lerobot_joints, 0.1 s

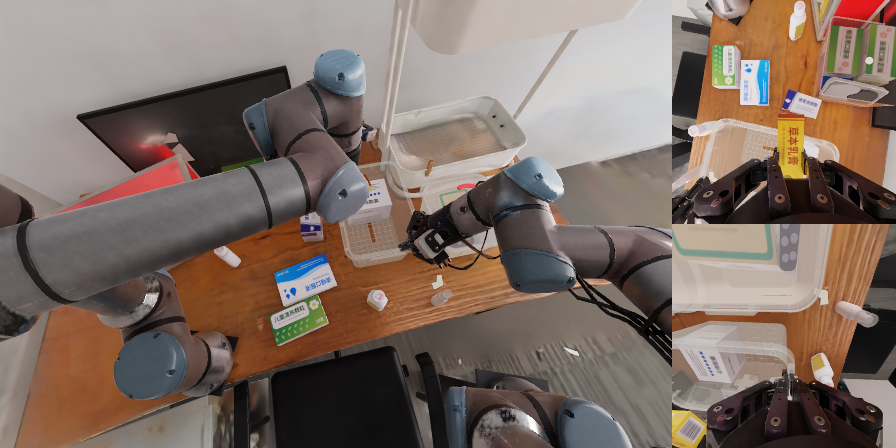R joints 94 -102 132 -117 -62 -105, 322 -100 155, -7 48 -87, -95 -30 -9, 4. L joints 39 -83 99 -106 -90 11, 437 64 210, 0 1 -100, 87 49 0, 34. Camera 73 1 755, 44 11 -89, 14 -99 -6
{"right_j1.pos": 94.2, "right_j2.pos": -102.0, "right_j3.pos": 131.7, "right_j4.pos": -117.3, "right_j5.pos": -61.6, "right_j6.pos": -104.7, "right_grip.pos": 4, "left_j1.pos": 39.4, "left_j2.pos": -82.7, "left_j3.pos": 99.3, "left_j4.pos": -105.7, "left_j5.pos": -89.9, "left_j6.pos": 10.6, "left_grip.pos": 39}

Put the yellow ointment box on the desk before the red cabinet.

{"right_j1.pos": 94.2, "right_j2.pos": -102.0, "right_j3.pos": 131.7, "right_j4.pos": -117.3, "right_j5.pos": -61.6, "right_j6.pos": -104.7, "right_grip.pos": 5, "left_j1.pos": 37.9, "left_j2.pos": -98.6, "left_j3.pos": 117.0, "left_j4.pos": -107.7, "left_j5.pos": -89.7, "left_j6.pos": -0.7, "left_grip.pos": 0}
